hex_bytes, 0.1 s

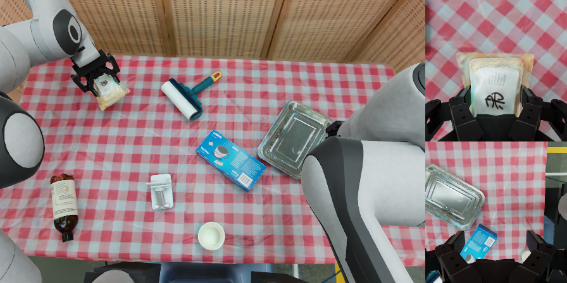R 250 566 150, 2 100 -1, -6 0 -100, 85. L -336 777 476, 17 97 -20, -78 1 -62, 64. Camera 874, 1 94 35, 100 -1 0

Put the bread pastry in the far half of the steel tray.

80080080080080080000590771681180D7FD7D8406
